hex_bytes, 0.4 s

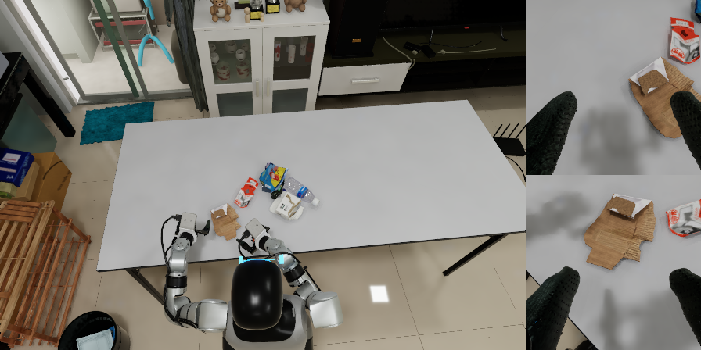R -61 1112 510, -63 53 57, 68 1 73, 73. L -246 1083 548, 12 48 87, 98 7 -17, 74. Camera 1205, 0 82 57, 100 0 0

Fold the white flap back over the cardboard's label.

7F97F77FF7F18048010008088037F8800800800000
